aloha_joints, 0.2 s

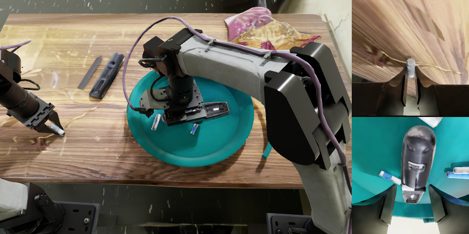R joints 47 133 107 -68 -2 -59, 299 -24 33, -6 -2 -100, 96 28 -6, 65. L joints 21 98 52 -44 0 -39, 234 375 17, 0 0 -100, 86 -50 0, 14. Camera 7 -1 599, 43 5 -90, 5 -100 -2
[0.365, 1.704, 0.908, -0.774, 0.001, -0.682, 0.16, 0.829, 2.313, 1.872, -1.189, -0.028, -1.029, 0.75]

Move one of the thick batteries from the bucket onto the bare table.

[0.365, 1.703, 0.905, -0.774, 0.004, -0.684, 0.00, 0.832, 2.303, 1.870, -1.186, -0.015, -1.025, 0.75]
